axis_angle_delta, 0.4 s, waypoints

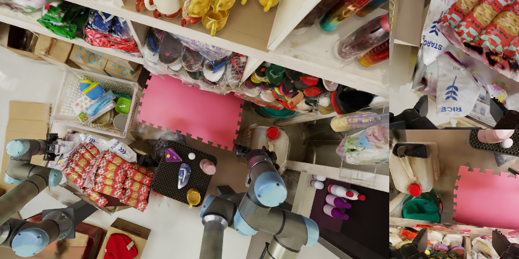R 347 -479 372, 36 -14 -92, 28 96 -4, 88. L 412 488 -56, 0 0 -100, -99 15 0, 87. Camera 372 -231 1202, 6 -4 -100, -8 -100 4

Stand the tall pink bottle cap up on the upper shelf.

right position: -4.6 8.4 -5.5; rotation: -0.26 0.02 -0.97 13.4
left position: 0.1 -0.1 1.8; rotation: -0.32 -0.95 0.02 0.2; gripper: 8.7
